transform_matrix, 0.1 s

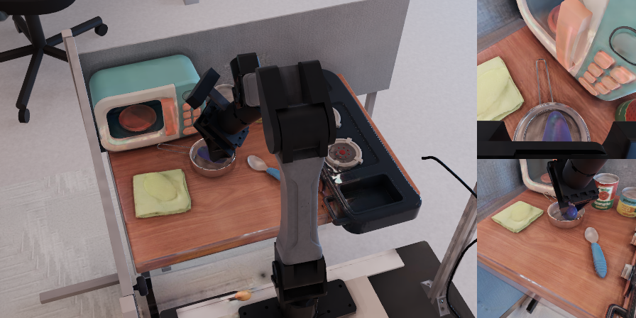R 387 28 33, 40 50 -77, 77 -63 -1, 37. Camera -486 266 999, 64 -21 -74, -31 -95 0
matrix: 0.492 0.773 0.401 0.387 0.589 -0.635 0.500 0.028 0.641 -0.010 -0.767 0.033; gripper: 0.037

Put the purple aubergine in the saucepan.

matrix: 0.490 0.772 0.405 0.388 0.588 -0.636 0.500 0.027 0.643 -0.006 -0.766 0.032; gripper: 0.024
